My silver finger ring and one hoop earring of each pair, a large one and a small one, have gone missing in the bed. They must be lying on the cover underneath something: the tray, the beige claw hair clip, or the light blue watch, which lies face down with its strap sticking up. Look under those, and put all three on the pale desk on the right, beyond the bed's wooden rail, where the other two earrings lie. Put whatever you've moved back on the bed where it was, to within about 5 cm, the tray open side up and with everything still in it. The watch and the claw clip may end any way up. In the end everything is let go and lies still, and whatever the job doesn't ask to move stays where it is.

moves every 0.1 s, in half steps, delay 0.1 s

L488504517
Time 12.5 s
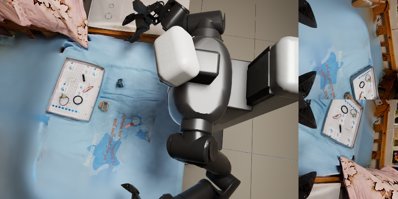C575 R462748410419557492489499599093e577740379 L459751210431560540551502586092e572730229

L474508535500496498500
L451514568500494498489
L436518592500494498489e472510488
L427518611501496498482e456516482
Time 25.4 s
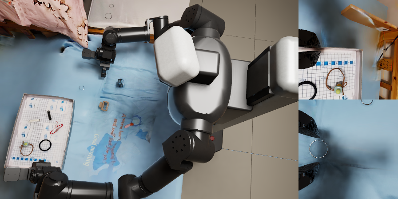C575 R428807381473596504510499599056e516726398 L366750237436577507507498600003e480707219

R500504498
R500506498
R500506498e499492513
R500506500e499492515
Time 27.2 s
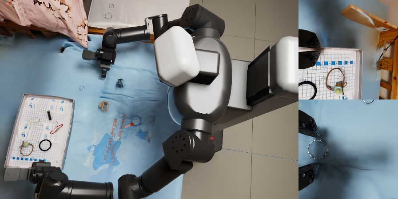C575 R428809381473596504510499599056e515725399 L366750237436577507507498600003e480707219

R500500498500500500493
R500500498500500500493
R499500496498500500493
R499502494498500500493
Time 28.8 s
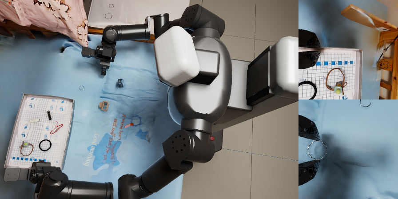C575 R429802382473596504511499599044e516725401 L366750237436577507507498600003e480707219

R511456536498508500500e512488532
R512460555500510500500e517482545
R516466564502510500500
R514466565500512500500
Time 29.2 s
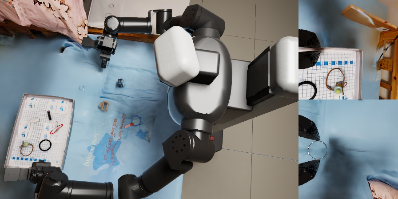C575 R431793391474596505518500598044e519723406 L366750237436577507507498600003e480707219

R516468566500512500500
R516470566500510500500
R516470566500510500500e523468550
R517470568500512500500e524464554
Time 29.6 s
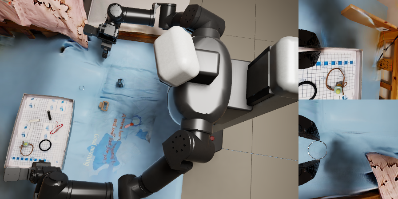C575 R435787404474596507526500597044e523720413 L366750237436577507507498600003e480707219

R517470570502510500500
R516472566502510500500
R515474568500512500500
R517478570500512500500
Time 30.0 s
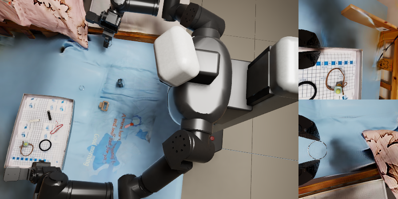C575 R438781418475596509533500594044e527714422 L366750237436577507507498600003e480707219

R519480569500512500500e522462538
R519484569500510500500e520458538
R521486575501506498500
R520490571500506498500
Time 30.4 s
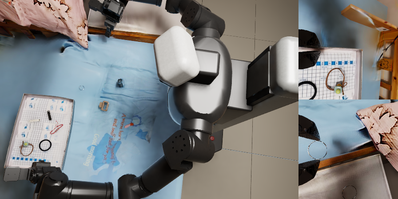C575 R443777434476597511540500592044e531707429 L366750237436577507507498600003e480707219

R518492574500508500500
R518494574500508500500
R518496572500508500500
R518500572500510500500e509466520
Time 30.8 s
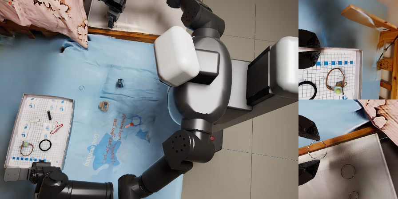C575 R446776447477597512544500590044e533703432 L366750237436577507507498600003e480707219

R518502572500510500500e507466519
R522516571502506500500
R516526558
R512528540
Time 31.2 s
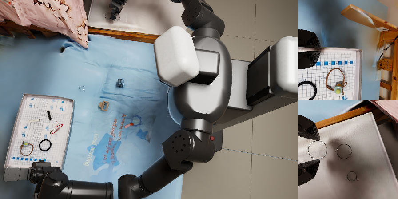C575 R450778461477597513549500587044e534697435 L366750237436577507507498600003e480707219

R507522527
R503512512
R501504504
hold
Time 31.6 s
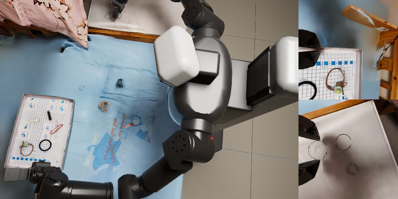C575 R451782466478597513549500587044e533697435 L366750237436577507507498600003e480707219

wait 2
R500504500
R500508500
R502512500
R501510498
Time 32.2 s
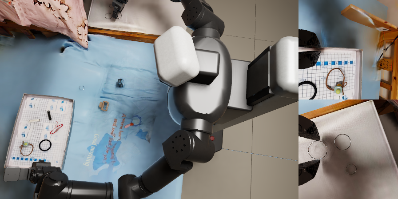C575 R451782466477596513549500587044e533697435 L366750237436577507507498600003e480707219

R501512498
R499514496
R501514496
R501512496
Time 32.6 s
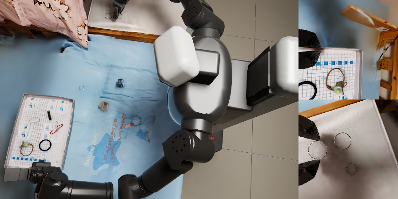C575 R451784466477596513549500587044e533697435 L366750237436577507507498600003e480707219

R501510498e499492502
R501510496e497492503
R504508501
R500506500
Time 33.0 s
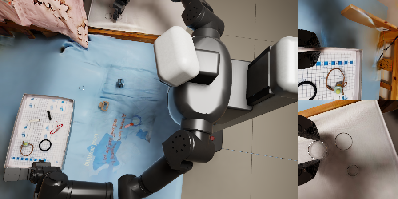C575 R451786466477597513549500587044e533697435 L366750237436577507507498600003e480707219

R498506500
R498506499
R499508494
R499508496
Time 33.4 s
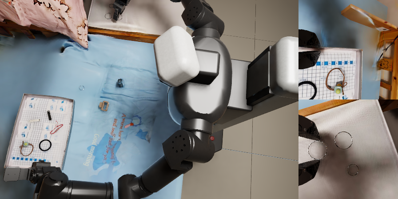C575 R451787467477596513549500587044e533697435 L366750237436577507507498600003e480707219

R501510496
R500500500
R500500500
hold
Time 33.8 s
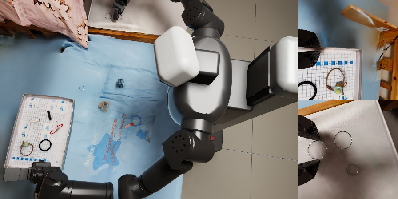C575 R451787467477596513549500587044e533697435 L366750237436577507507498600003e480707219

R499502496
R499502496
R499502496500500502514
R499500496500500500511
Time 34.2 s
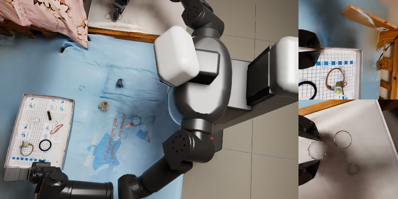C575 R451787467477596513549500587045e532696435 L366750237436577507507498600003e480707219

R502500500500500500508
hold
R500480498500500502500
R500458498503500503500
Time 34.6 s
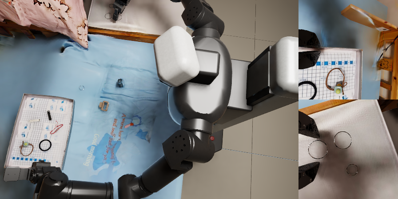C575 R451786467477596513549500587054e534696435 L366750237436577507507498600003e480707219

R487438474506496509500
R481432447507490513500
R468458411505482511500
R463486394504480507500
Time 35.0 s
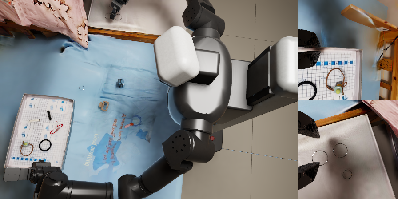C575 R448774459469594516546500589054e540695437 L366750237436577507507498600003e480707219

R455502375501478506500
R453502378501478506500
R449506379501480506500
R445508380501480506500
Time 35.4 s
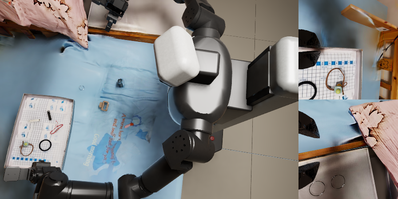C575 R439773437463592514532499595054e537700434 L366750237436577507507498600003e480707219

R443512380501480504500e447550453
R442512384500482502500e439548447
R438514384500484502495
R439516387501482504495
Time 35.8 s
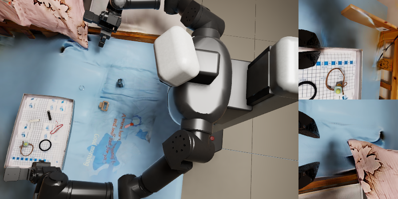C575 R427776413460591510520498598054e527709425 L366750237436577507507498600003e480707219

R440518385500482502493
R443518386500482502495
R440516385500482502495
R441518387502482501500
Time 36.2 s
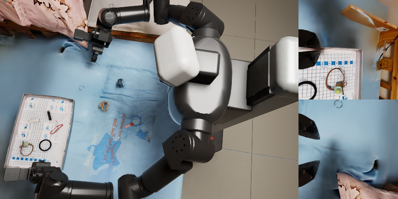C575 R415780391457590506508497600048e514713414 L366750237436577507507498600003e480707219

R440516385502482501495
R442516384500482502500e436496417
R447528396500486500495e442494416
R455540402500488498500
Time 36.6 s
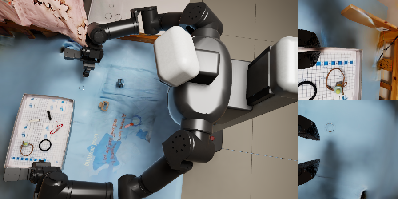C575 R402785366456590501494496600043e500712397 L366750237436577507507498600003e480707219

R469552425502492493500
R480560443502498491500
R487548464502500491500
R495536479502500493500
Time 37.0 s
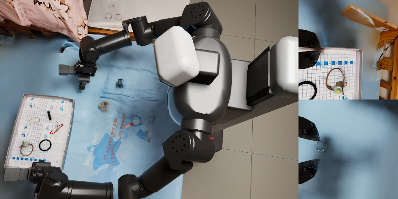C575 R397795354459591500491496600041e492709384 L366750237436577507507498600003e480707219

R494516491
R501506496
hold
hold
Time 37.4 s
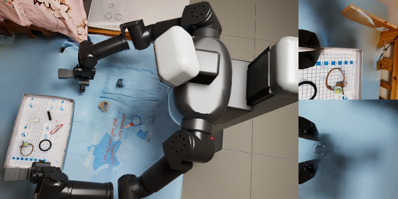C575 R396798352461592501491495600041e490707378 L366750237436577507507498600003e480707219

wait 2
R498504499
R498508499
R498510499
R498508499
R498508499
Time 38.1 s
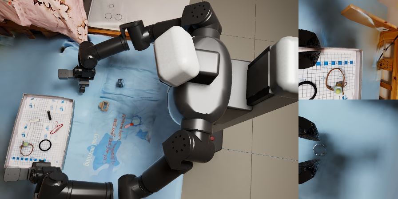C575 R396800352461592501491495600041e489707377 L366750237436577507507498600003e480707219

R498508499
R498510499
R498506499
R498504499
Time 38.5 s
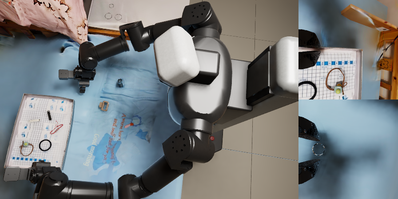C575 R395802353461592501491495600041e489706376 L366750237436577507507498600003e480707219

R498504499
R500504498
R499504496e494490500
R499504496e494488500
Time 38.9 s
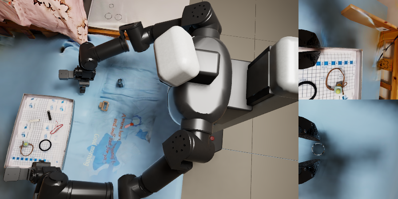C575 R395803352461592500492496600041e489706375 L366750237436577507507498600003e480707219

R499504511
R499506511
R499504504
R500504500
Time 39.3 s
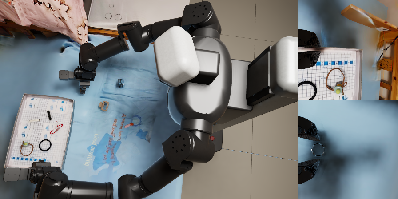C575 R395804353461592501491496600041e488705375 L366750237436577507507498600003e480707219

R500500500
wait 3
R500502498500500500495
R498502499500500500495
R498502499500500500493
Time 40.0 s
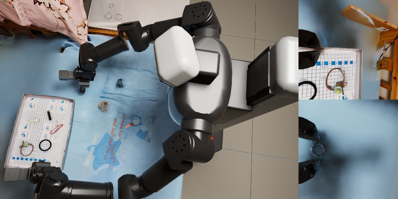C575 R395804352461592501491496600039e488705374 L366750237436577507507498600003e480707219

R500502500500500500493
R502504500500500500493
R502504500500500498493
R502504501500500498493
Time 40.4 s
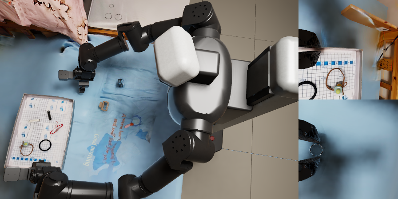C575 R394803352461592501491496600032e488704374 L366750237436577507507498600003e480707219

R504504501500500500493
R504506499500500500493
R504506499500500498493
R504504501500500498495
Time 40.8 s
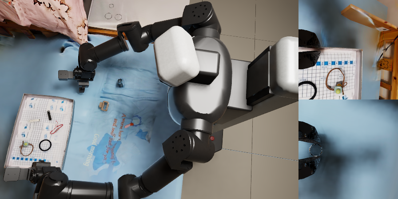C575 R394803352461592501491496600028e487704374 L366750237436577507507498600003e480707219

R504506501500500500495
R504506501500500500507
R504506501
R504506501
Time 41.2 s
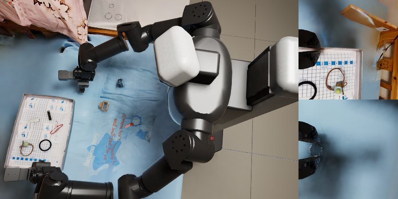C575 R394803352461592500491496600028e488704374 L366750237436577507507498600003e480707219

R504504501
R507486504
R510468506500504498500
R509450520498508499500
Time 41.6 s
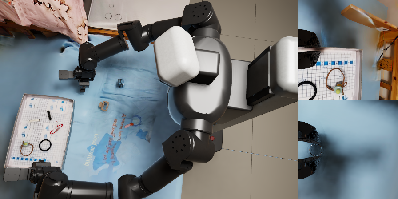C575 R396800353462592502492495600028e489705378 L366750237436577507507498600003e480706219

R515444527498508499500 Le502490485
R527454557498512500500 Le504488483
R536462571496514499500 L500502492
R542476586497516497500 L500504494
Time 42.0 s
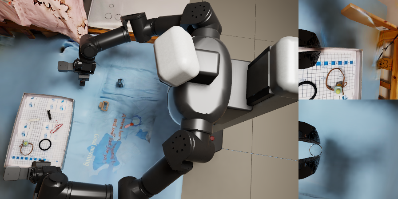C575 R400791361463593503499496600028e493707389 L366750237436577507508497600003e481705218

R540478587498514499500
R545482588498514499507
R546482592498514499500
R500500500500500500500 L500500500
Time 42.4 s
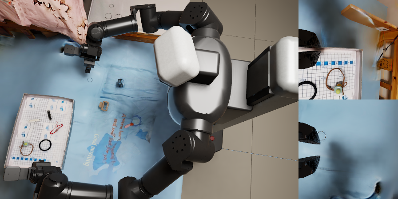C575 R409787379465594505509498600025e501710402 L366750237436577507508498600003e481705217

R500500500500500500507
R508494492
R505498530
R500500500500500500507
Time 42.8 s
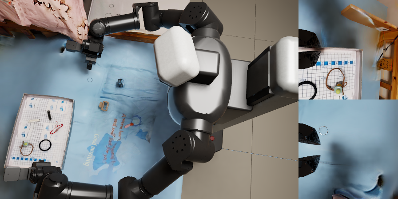C575 R410786382465594506510498599023e503711405 L366750237436577507507498600003e481705217

hold
hold
R500500498500500500507
hold
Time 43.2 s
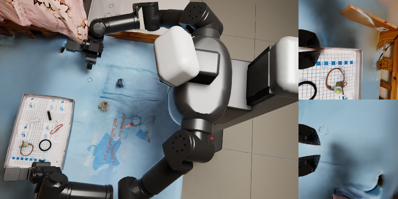C575 R410786382465594506510498599021e503711405 L366750237436577507507498600003e481705217

hold
R500500500500500500507
hold
R495514481501494496514
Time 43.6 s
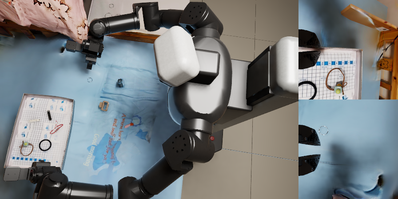C575 R410786382465594506510498599018e503711404 L366750237436577507507498600003e481705217

R492528461501488489500
R488546437501486487519
R485558432503486489513
R491552447503492495508
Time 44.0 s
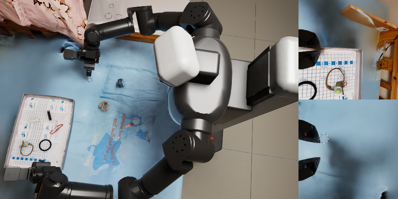C575 R409796370472596504500496600037e496708395 L366750237436577507507498600003e481705217

R494536468
R500520492
R505510495
hold
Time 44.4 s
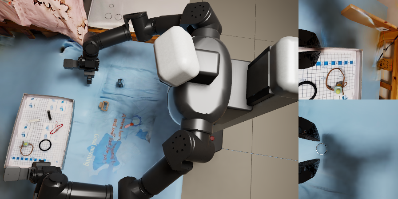C575 R408800366472596504500495600040e493708389 L366750237436577507507498600003e481705217

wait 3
R498504499
R498508499
R498510499
R496506499
